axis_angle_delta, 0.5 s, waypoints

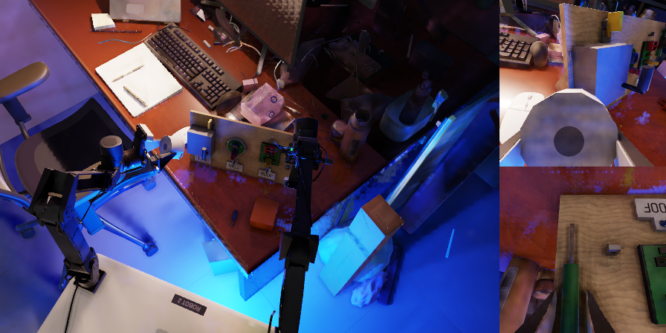R 547 -166 132, 44 5 -90, -10 99 0, 30. L 435 250 111, 77 -59 -24, -55 -81 22, 71. Camera -153 -269 1244, 47 19 -86, 37 -93 0

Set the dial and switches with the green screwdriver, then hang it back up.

right position: 0.0 0.0 0.0; rotation: -0.70 0.71 0.00 0.7; gripper: 0.0
left position: 0.0 0.0 0.0; gripper: 3.0
